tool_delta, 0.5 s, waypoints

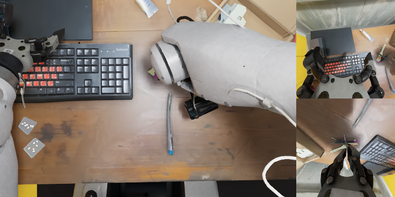R 54 777 78, 1 100 -2, -90 0 -43, 4. L -245 651 162, 15 61 78, 99 -3 -17, 121. Camera 858, -1 100 1, 100 1 0

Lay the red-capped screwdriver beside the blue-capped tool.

R494494516500531498515
